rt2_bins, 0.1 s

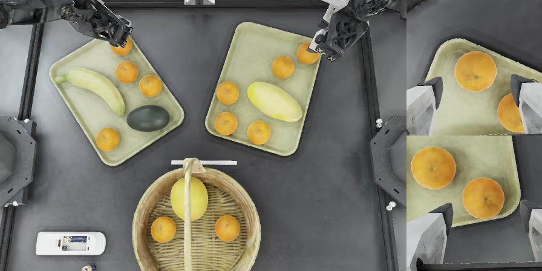R 269 -254 97, 17 33 -93, 89 -46 -1, 62. L 294 202 95, 31 -17 -93, -50 -86 -1, 63. Camera -167 -19 839, 27 2 -96, 0 -100 -2

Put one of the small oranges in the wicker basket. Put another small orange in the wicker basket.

0 128 128 120 128 128 135 2 128 127 120 128 128 128 0
